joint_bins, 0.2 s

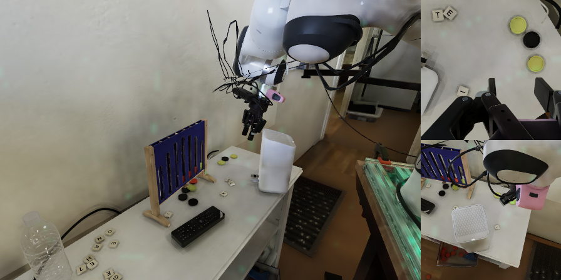R joints 26 70 -69 -115 95 109 52, 496 -312 132, 23 16 -96, 63 -77 2, 49. Camera 336 571 515, 31 -85 -42, -94 -35 0

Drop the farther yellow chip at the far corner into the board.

109 129 141 130 152 125 122 140
